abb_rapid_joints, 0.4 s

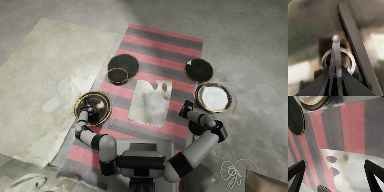R joints -91 46 -122 -92 -122 -28 -17, 426 -329 243, 56 -26 -79, -71 34 -62, 87. L joints -28 43 -35 -47 66 33 1, 447 476 55, 36 12 -93, 29 -96 -1, 16. Camera -25 -8 1389, 43 1 -90, 3 -100 0
T_ROB_R: MoveAbsJ [-91.3,45.6,-122.3,-92.1,-121.9,-28.5,-16.8], vmax, fine, tool0;
T_ROB_R: g_MoveTo 86.8;
T_ROB_L: MoveAbsJ [-28.0,43.4,-35.0,-47.4,66.4,32.6,1.0], vmax, fine, tool0;
T_ROB_L: g_MoveTo 16.0;

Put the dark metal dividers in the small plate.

T_ROB_R: g_MoveTo 88.0;
T_ROB_L: MoveAbsJ [-28.0,43.6,-35.3,-48.0,67.2,31.7,1.0], vmax, fine, tool0;
T_ROB_L: g_MoveTo 0.0;
